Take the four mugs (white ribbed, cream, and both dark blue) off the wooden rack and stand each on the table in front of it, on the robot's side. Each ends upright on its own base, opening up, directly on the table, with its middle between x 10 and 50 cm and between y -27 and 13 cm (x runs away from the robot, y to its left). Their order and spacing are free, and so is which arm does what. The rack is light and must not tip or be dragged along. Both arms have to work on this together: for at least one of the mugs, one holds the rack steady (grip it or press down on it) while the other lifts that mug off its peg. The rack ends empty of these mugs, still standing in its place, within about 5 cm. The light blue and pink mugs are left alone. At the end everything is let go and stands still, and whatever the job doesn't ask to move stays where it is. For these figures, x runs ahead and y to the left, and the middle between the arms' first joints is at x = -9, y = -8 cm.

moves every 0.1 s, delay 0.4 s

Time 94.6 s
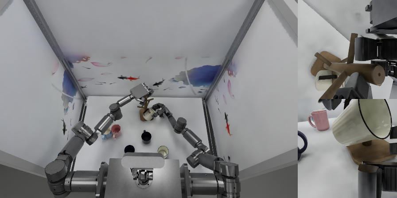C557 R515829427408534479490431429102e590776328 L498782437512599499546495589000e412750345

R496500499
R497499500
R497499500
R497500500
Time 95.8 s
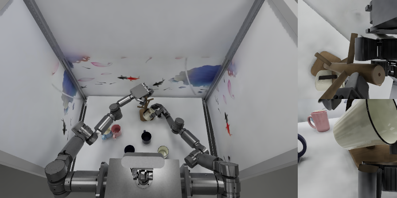C557 R511829426408534479490431429102e586776328 L498782437512599499546495589000e412750345

R498500500
R499500500500501499460
R499500500500501499460
hold
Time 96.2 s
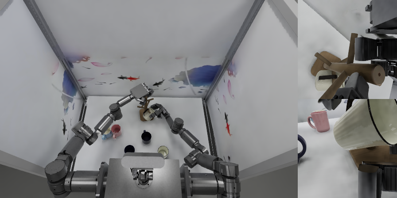C557 R510829426408534480490431429102e585776328 L498782437512599499546495589000e412750345

R500500500500500501496
hold
hold
hold
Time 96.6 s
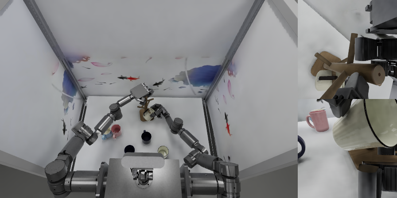C557 R510829426408535481489431429066e585776328 L498782437512599499546495589000e413750345

hold
hold
hold
hold
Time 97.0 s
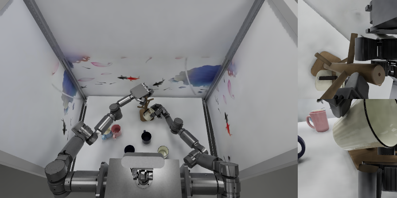C557 R510829426408535481489431429066e586776328 L498782437512599499546495589000e413750345

hold
R502493501
R504486502
R506488497
R507493492
R507495490
R506496491
R504497494
R504498495
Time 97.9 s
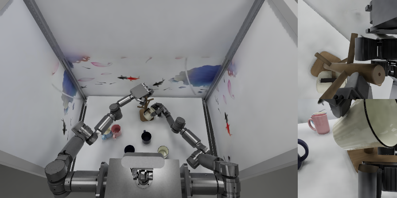C557 R511824425408535480489431428066e590777328 L498782437512599499546495589000e413750345

R504497494
R504497493
R504497494
R503498495
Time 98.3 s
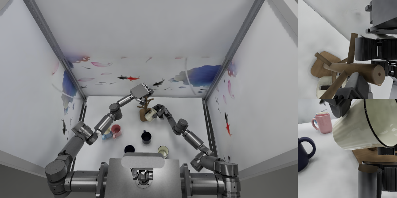C557 R514824421408535481489431429066e596780325 L498782437512599499546495589000e413750345

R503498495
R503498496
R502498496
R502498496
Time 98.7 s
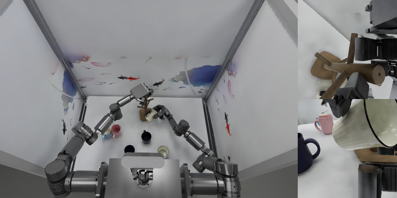C557 R515822419408535480489431429066e599781324 L498782437512599499546495589000e413750345

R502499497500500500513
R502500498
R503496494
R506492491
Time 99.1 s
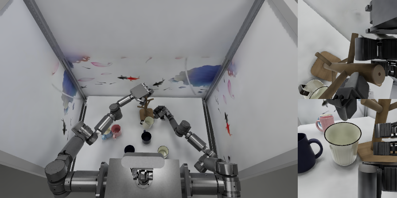C557 R516820417408534480490431428051e601782323 L498782437512599499546495589000e413750345

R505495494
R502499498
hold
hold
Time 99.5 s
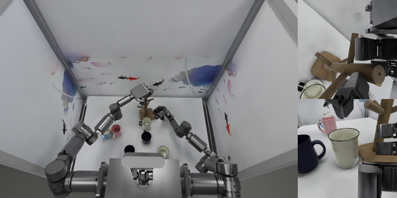C557 R517818415408534480490431428053e603783322 L498782437512599499546495589000e413750345

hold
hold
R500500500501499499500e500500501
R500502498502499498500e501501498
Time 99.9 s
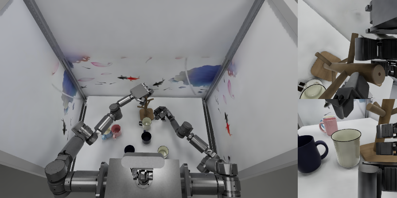C557 R518818414408534480490431429053e605783321 L498782437512599499546495589000e413750345

R500504495503499497500e500504495
R500504492506498496500e500506491
R499505490508497495500e501508488
R499506488509497494500e501509486
R499505485510496493500e501510483
R499504483511496492500e501510481
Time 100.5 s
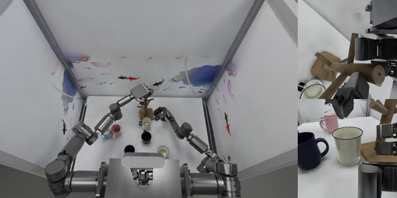C557 R518819412410538481488435425053e605784319 L498782437512599499546495589000e413750345

R498502482512496492500e501510479
R497500481513495492500e501510478
R497498479513495493500e501510476
R497496477514495493500e501510475
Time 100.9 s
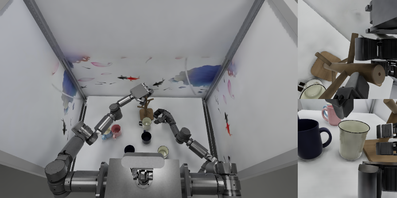C557 R517821408414548482486446417053e605788313 L498782437512599499546495589000e413750345

R496494477514496492500e501509475
R496492477514496492500e500508475
R497490477514496494500e501507474
R497489477513497494500e501506475
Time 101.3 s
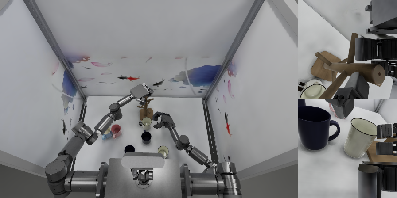C557 R516820398422561488487466407053e605792302 L498782437512599499546495589000e413750345

R498488478512497494500e501504476
R498487480512497495500e501503478
R499488482511498495500e501503480
R499489483509498495500e500502482
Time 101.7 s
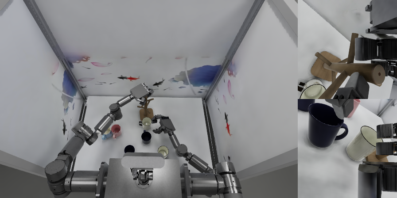C557 R514816389429570498490487401053e605795292 L498782437512599499546495589000e413750345

R499490486508499496500e500501484
R500492489506499497500e500501488
R500494492504499498500e501500491
R500497495503500499500e500500495
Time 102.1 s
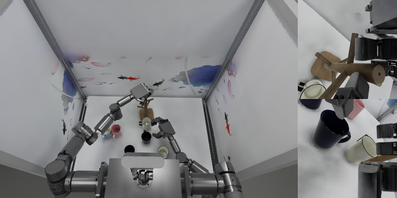C557 R514810381434575507493503400053e605796284 L498782437512599499546495589000e413750345

R500499498e500500498
hold
hold
hold
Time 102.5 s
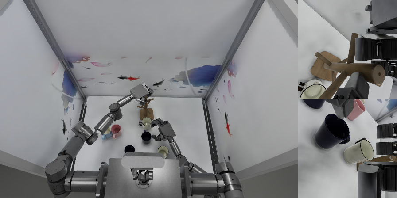C557 R514807378436576512494510401053e605797280 L498782437512599499546495589000e413750345

hold
R498501501501499498500e498500501
R493501506503497494500e494500505
R487501512506495490500e488500512
R482502518509493486500e482500517
R479505522511491481500e477499521
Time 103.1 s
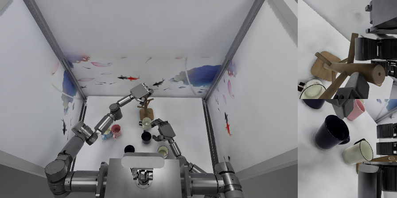C557 R514807378437576512494511401053e604797280 L498782437512599499546495589000e413750345

R478507525511490477500e473497525
R478510528511490475500e470494528
R480512528509490474500e468491529
R485515528508490472500e467488529
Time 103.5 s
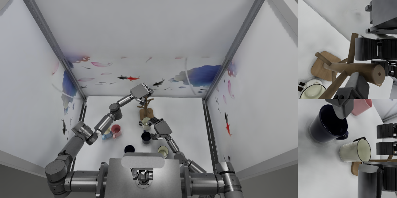C557 R508809383450585515505520402053e600797285 L498782437512599499546495589000e413750345

R489514526506490473500e469486529
R490512520504490475500e470484527
R494511517503491476500e472483523
R497509513502492479500e475483520
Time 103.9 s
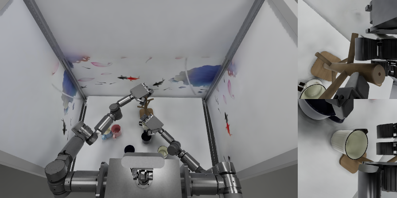C557 R499816396488596525533527410054e586793297 L498782437512599499546495589000e413750345

R499505509501494483500e480485515
R500503505500495487500e486489511
R501501503500497492500e492493507
Re497497502
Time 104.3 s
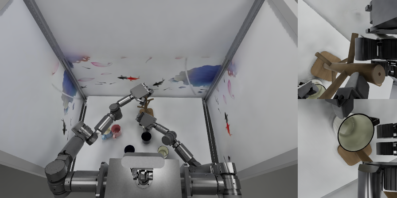C557 R497821403517594529552516416054e575787307 L498782437512599499546495589000e413750345

hold
hold
hold
hold
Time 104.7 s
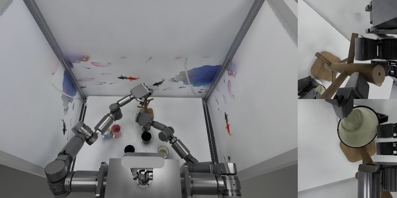C557 R497822404528591530558509419054e570783311 L498782437512599499546495589000e413750345

R500500500500500500540
R500500500500500500540
R500500500500500500528
R500500500500500500512
R500500500500500500506
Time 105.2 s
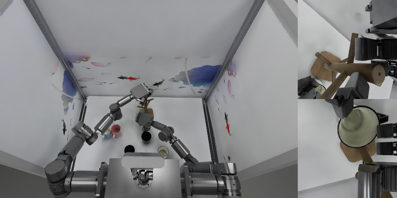C557 R497822404528591529558509419075e570783311 L498782437512599499546495589000e413750345

hold
hold
hold
R501505501502499502500
